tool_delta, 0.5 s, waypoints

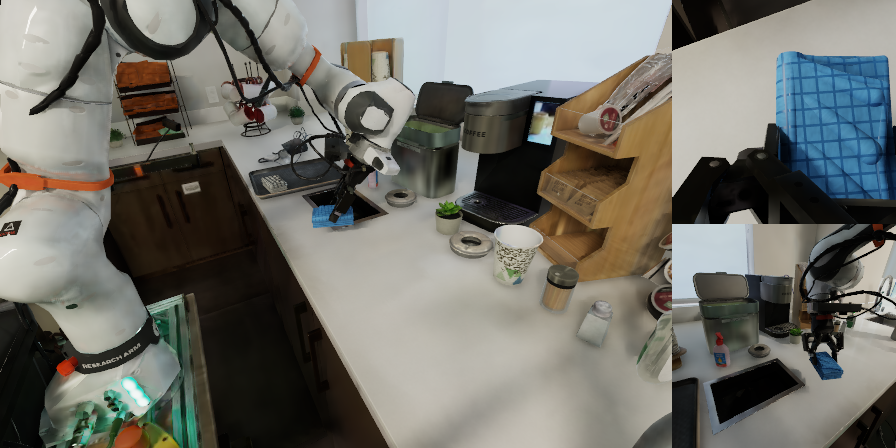R -44 397 760, -53 85 -1, -1 0 100, 68. Camera 484, -4 49 87, 100 9 0

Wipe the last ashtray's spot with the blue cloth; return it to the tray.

R515595507484501526460
